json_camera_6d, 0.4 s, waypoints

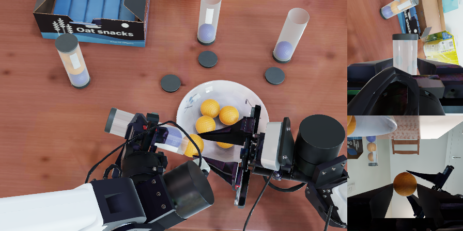R 47 53 669, -96 -15 22, -24 87 -43, 37. L -61 20 657, -13 -61 78, 30 -78 -56, 41. Camera 741, 1 -44 -90
{"right": {"position": [0.047, 0.053, 0.669], "rotation": [0.129, 0.469, 0.874, -0.238, 0.870, -0.431], "gripper": 0.037}, "left": {"position": [-0.061, 0.020, 0.657], "rotation": [-0.944, -0.162, -0.286, 0.301, -0.775, -0.556], "gripper": 0.041}}

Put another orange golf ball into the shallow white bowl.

{"right": {"position": [0.047, 0.053, 0.669], "rotation": [0.133, 0.463, 0.877, -0.244, 0.872, -0.423], "gripper": 0.000}, "left": {"position": [-0.066, 0.025, 0.666], "rotation": [-0.973, -0.125, -0.195, 0.214, -0.804, -0.555], "gripper": 0.000}}
